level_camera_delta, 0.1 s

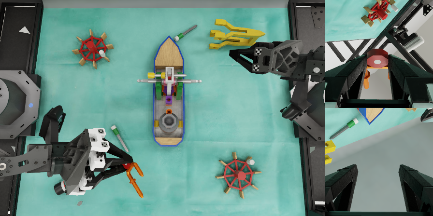R 181 489 218, -70 62 36, -72 -61 -33, 46. L -86 485 -24, 80 60 1, 47 -64 61, 23. Camera 687, -1 98 19, 100 1 0

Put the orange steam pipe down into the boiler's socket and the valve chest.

R507502530521491501499 L507510515524511496487
